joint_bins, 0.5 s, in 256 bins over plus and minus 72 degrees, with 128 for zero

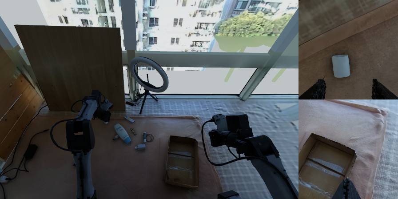R joints 11 60 72 -63 -1 -1, 262 -254 278, 60 15 -78, 22 -98 -2, 2. L joints 5 136 118 -60 9 31, 512 328 59, 21 -14 -97, -46 -89 3, 49. Camera -89 73 902, 68 -4 -73, -3 -100 3

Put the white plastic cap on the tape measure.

128 128 128 128 128 128 6 128 130 123 135 127 127 132
